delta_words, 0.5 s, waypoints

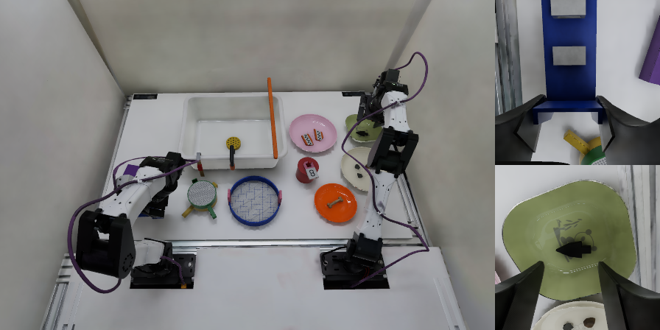R 486 892 747, 9 91 40, 97 0 -23, 60. L -312 867 370, -62 79 0, -4 -4 100, 56. Camera 959, 0 85 52, 100 0 0

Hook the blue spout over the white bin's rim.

R right 0 open 1 L right 3 up 106 away 95 tipnear 2 cw 6 tipright 38 close 41
